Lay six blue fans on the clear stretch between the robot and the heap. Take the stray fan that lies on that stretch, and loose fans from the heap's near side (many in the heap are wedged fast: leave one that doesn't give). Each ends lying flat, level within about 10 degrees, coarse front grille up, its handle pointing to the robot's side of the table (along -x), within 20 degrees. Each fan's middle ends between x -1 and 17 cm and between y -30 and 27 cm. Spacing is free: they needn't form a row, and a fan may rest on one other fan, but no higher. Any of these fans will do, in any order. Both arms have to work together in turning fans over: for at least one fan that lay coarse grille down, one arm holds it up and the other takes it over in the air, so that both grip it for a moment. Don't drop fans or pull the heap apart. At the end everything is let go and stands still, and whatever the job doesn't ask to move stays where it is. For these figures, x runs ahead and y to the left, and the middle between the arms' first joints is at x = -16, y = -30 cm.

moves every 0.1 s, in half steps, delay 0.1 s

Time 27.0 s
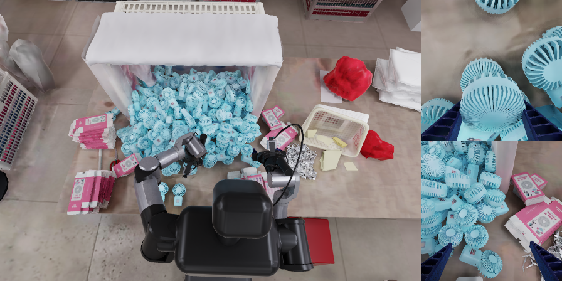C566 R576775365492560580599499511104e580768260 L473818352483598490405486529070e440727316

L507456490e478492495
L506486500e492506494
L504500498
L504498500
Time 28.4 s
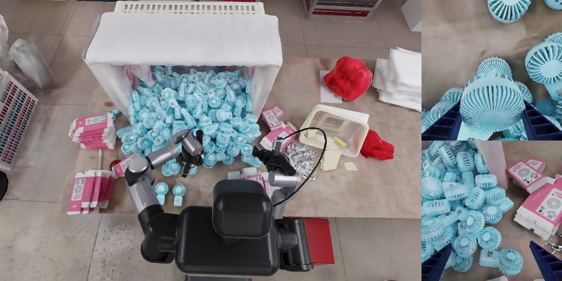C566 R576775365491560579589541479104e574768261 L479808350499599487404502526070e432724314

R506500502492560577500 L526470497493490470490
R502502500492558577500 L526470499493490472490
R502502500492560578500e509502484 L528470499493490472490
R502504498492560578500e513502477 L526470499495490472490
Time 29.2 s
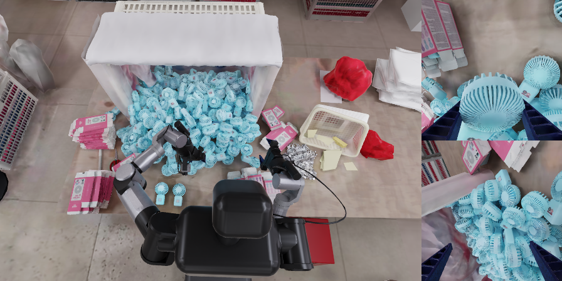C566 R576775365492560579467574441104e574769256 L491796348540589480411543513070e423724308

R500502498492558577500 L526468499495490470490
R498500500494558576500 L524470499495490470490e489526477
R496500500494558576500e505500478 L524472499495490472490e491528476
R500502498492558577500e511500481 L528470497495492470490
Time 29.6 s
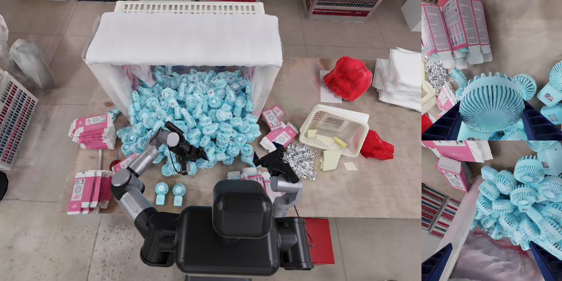C566 R576775365492560579411532467104e574769253 L496789348560578480422562506070e420728304

R476488495483526553467 L528468499495492470490
R450474492477494529467 L526470499495490470490
R446458499479486523481 L526470499497490470490
R446460497479486523500e556482579 L526470497497490470490
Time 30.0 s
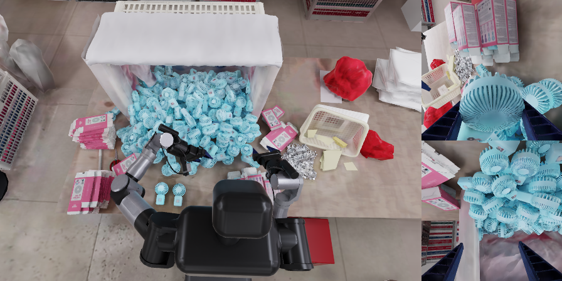C566 R569772363480568571402493479073e578768259 L503782347577562481437578500070e419733300

R448462497479486525500e560476571 L528468497497490470490
R448468495477482523500 L528470497495492470490
R448468497479484525500 L528470497497492470490
R446466499479486527500 L526470499497490470490
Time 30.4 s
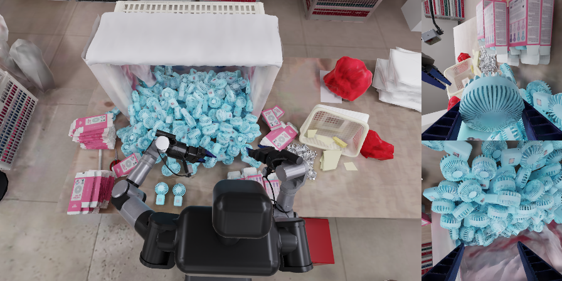C566 R555764361457573553410468470072e586763276 L510774346591540485459591494070e419740294

R444468497479484527500e526472547 L526468497497492470490
R444466497481482529500e534472538 L528468497497492470490
R448472495481484527500 L526470499497490470490
R446472497483484527500 L524472499497492472490
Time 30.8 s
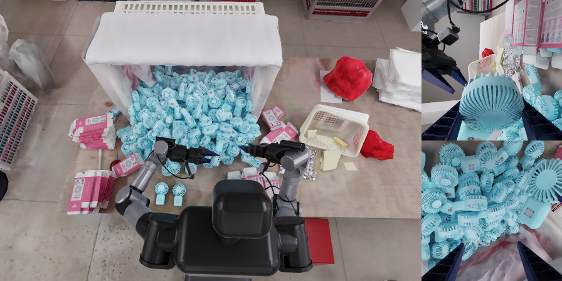C566 R543757360436568536423445467072e589758285 L516767345598518490481598490070e422746290

R468484498491490516500e519486515 L514482499497496484490
R474486497489490517500e528486509 L510486502499494482490
R470490495487486521500 L514482501499492476490
R474490499491490516500 L512490499497494482490
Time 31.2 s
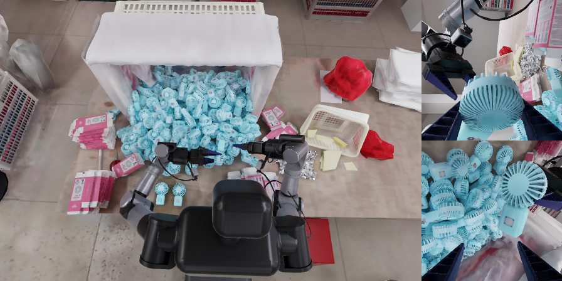C566 R537754359425561525434434465072e591756288 L519763345600505493494599490070e425751287

R478490499489490519500e520488507 L506490502497494482490
R478488499489486523500e528484509 L506488502497494478490
R486498501491490516500 L506494502497496482490
R486496501491488518500 L504494502499494482490
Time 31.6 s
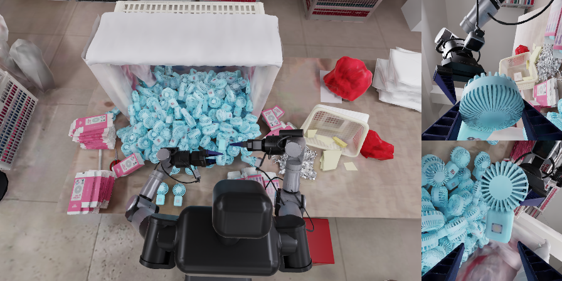C566 R532752358415551514447423465072e593753290 L521761344599490496509599489070e430756283

R486494499491486520500e516486509 L502494502499494480490
R490496500489490519500e524484507 L502498500497496482490
R492504502494496508500 L502498504497494482490
R488502501 L502498502499494480490
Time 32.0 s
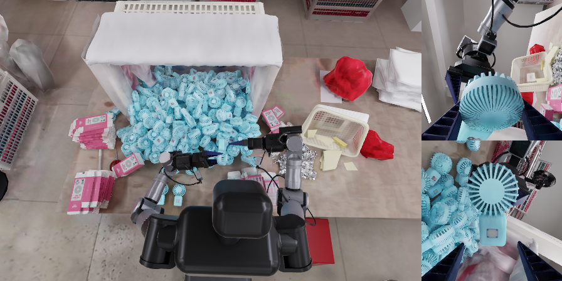C566 R529751358409540505461414466072e596751292 L522759344597477500523597490070e435759281

R488500501 L500498502499494480490
R492500500e516494499 L498500504497496488490
R496500500e518492499 L498504502
R500504498
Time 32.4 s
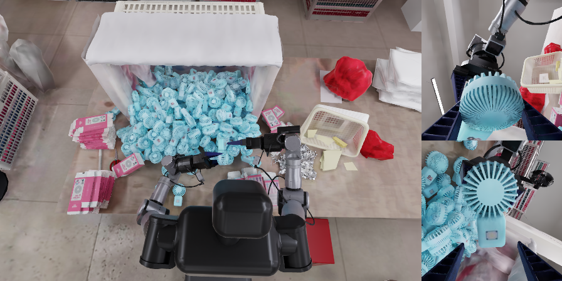C566 R527750358408539504462414466072e596751292 L522758345594466503534594490070e440762280

hold
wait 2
R486506495502500492500
R472510491503500486500
R478504493503500490500
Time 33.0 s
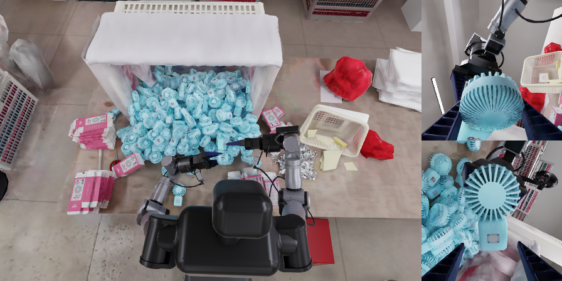C566 R526752358410543505458416466072e597751292 L522758345594466503534594490070e440762280

R482504497502500496489
R482508501502500498489e506498500
R480508501500498500494e506496500
R486508501
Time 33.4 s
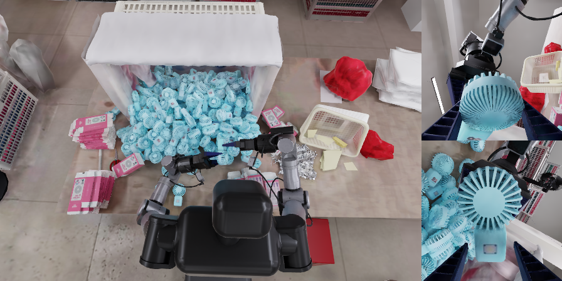C566 R521753357411546505455418465061e597751292 L522758345594466503534594490070e440762280

R488506501
R488504503
R488506503
R488506503
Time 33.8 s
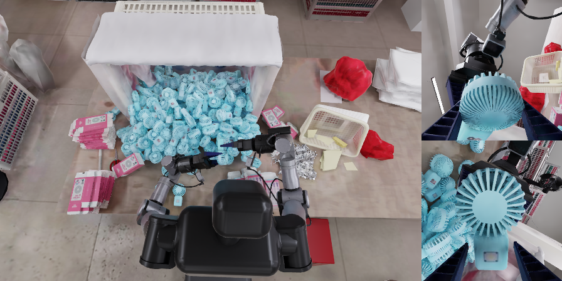C566 R519755357411546505455418465061e596751292 L522758345594466503534594490070e440762280

R490504500
R496502500502500500460
R498500502502500500460
R500500502500500500460
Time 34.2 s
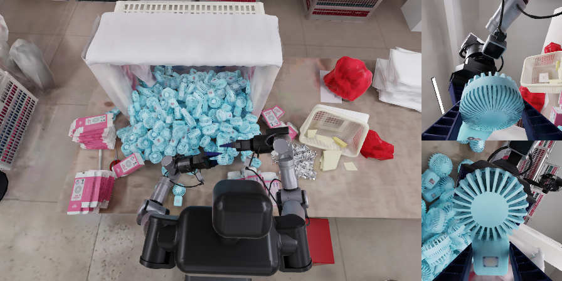C566 R518755357411546505455418465043e595751292 L522758345594466503534593490070e440762280

R500500500500500500460
R500500500500500500460
R500500500500500500460
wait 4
L500500500500500500515
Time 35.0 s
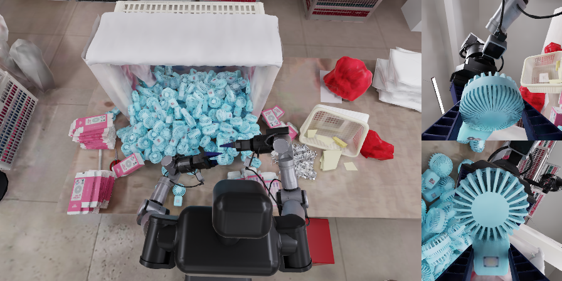C566 R518755357411546505455418465043e595752292 L522758345594466503534593490070e440762280

L500500500500500500515
L500500500500500500512
hold
hold
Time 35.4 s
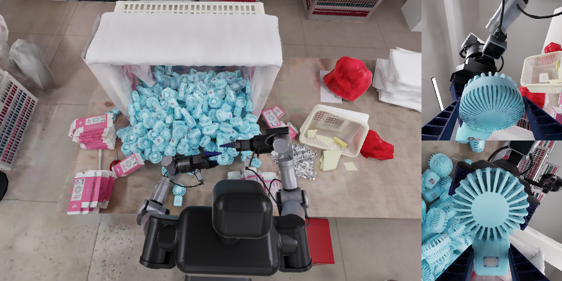C566 R518755357411546505455418465043e596751292 L522758345594466503534593490083e440762280

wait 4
R518490499 L472510499
R536480498 L444520501
R534480502 L448520505
R516490501540482498490 L450520506502500510500
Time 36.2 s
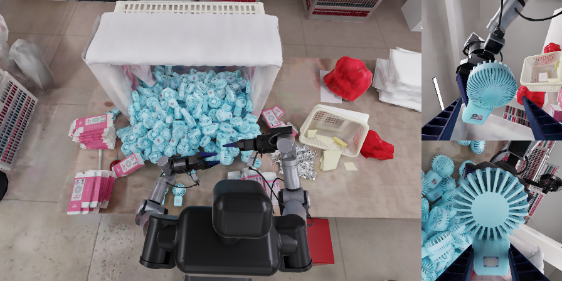C566 R522753357411546505455418465043e597751292 L516761344594466503534593490083e438761280

R504496500578460496490 L438522505509502516500
R502500502552474497490 L454516506507500512500
R500498502556472497490 L462516506509500518500
R500496502586456496490 L452520506513502525500
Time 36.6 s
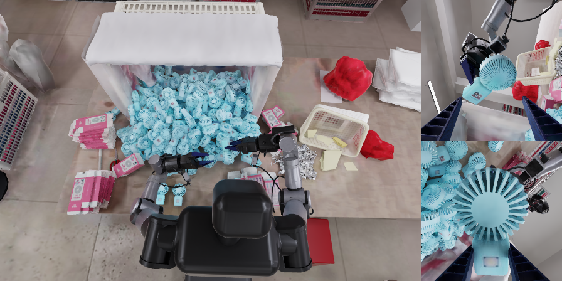C566 R523753357412546506469450420043e598750293 L505766345597476501524597494083e431757282

R500496502592452495490 L442518509515502529500
R500496502592452495490 L442522511515500529500
R498496502592454495490 L442520511515500527500
R498498502592454493490 L444520511513500527500
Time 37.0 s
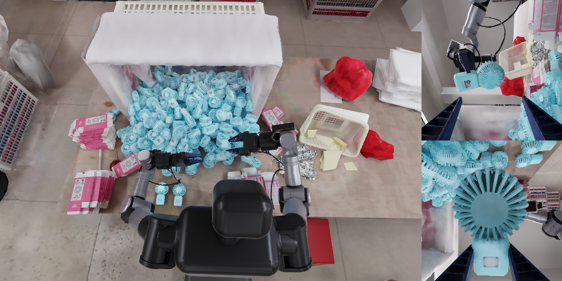C566 R523753357411546506503519402043e598748295 L492770347600497498503600505083e423751284

R498498500592452493490e507480518 L443522513513498529500
R498498500592452493490e509480518 L443522513513498529500
R489522485553464487490 L449520513513498527500
R478542465515476481490 L453518514513498525500
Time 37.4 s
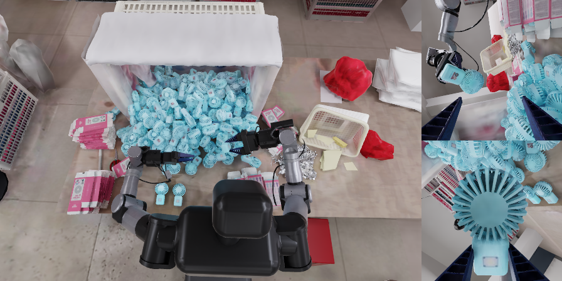C566 R523754356412547506531567432043e598746297 L482775349599516500484598513083e417745284

R480536469505484486490 L466510510509498518500
R480534469507486488490 L468510510507496516500
R478546463509484484490e508498498 L464516510509496520500
R474550457507484484490e510498498 L462516510509496520500
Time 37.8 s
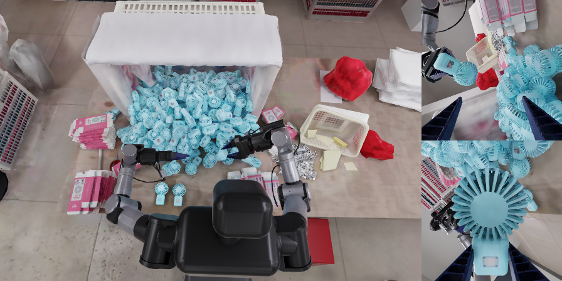C566 R518764348419558497549566443043e597746298 L473778352595532505468593520083e412741283

R478552459507484482490 L464516510507496518500
R476554459509484482490 L463518512507496520500
R476550461509486484490 L463516512509496520500
R476552461509486484490 L463516512509496520500
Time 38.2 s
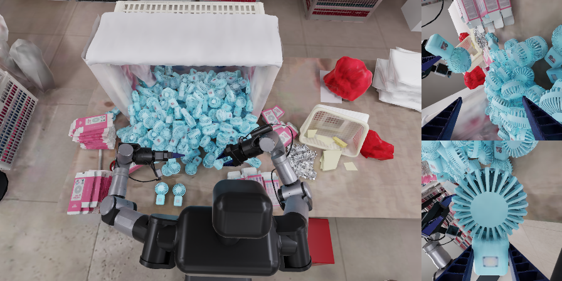C566 R514773341427568494562562452043e597746297 L467781354590542509457587523083e409738282

R476554461509486482490 L463518512507496520500
R476552461507486482490 L465516514507496520500
R478552463509488482490 L465518514509494520500
R478556463511488481490e490504502 L465520514509494520500
